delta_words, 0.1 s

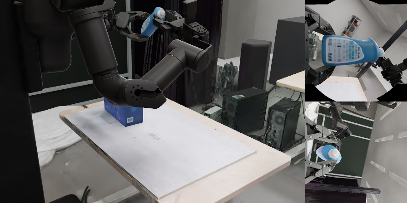R 36 159 1295, -54 -26 80, 84 -18 51, 55. L -3 238 1434, 97 21 -14, -25 76 -60, 87. Camera 669, 0 38 93, 100 0 0

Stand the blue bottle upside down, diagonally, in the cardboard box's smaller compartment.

R right 5 down 2 near 5 open 14 L close 28
